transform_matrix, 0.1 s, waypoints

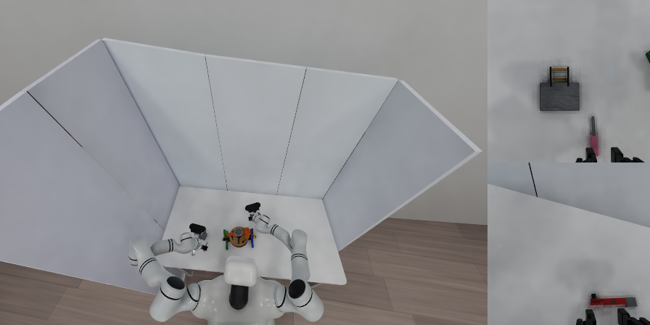R 495 -77 58, 48 14 -87, 29 -96 0, 34. L 283 252 59, 18 -5 -98, -26 -97 0, 25. Camera -51 -41 1334, 63 2 -77, 2 -100 -2
right matrix: 0.828 0.293 0.478 0.495 0.256 -0.956 0.143 -0.077 0.498 0.004 -0.867 0.058; gripper: 0.034
left matrix: 0.949 -0.261 0.179 0.283 -0.256 -0.965 -0.050 0.252 0.186 0.002 -0.983 0.059; gripper: 0.025

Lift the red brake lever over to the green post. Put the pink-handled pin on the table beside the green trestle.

right matrix: 0.827 0.296 0.479 0.495 0.259 -0.955 0.143 -0.076 0.499 0.005 -0.866 0.058; gripper: 0.033
left matrix: 0.949 -0.260 0.176 0.283 -0.256 -0.966 -0.046 0.253 0.182 -0.001 -0.983 0.054
